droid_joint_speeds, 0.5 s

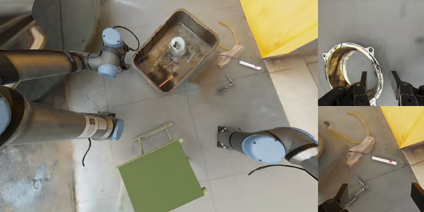R joints -73 -53 -112 -77 82 16, 369 -492 422, 49 0 -87, -2 -100 -1, 87. L joints -93 -99 -134 -34 112 5, 407 375 27, 6 37 -93, -13 -92 -38, 37. Camera 87 8 641, 11 7 -99, 12 -99 -6

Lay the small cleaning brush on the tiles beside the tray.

[0.00, 0.00, 0.00, 0.00, 0.00, 0.00, 0.00, -0.13, 0.31, 0.16, -0.49, -0.04, -0.05, 0.57]
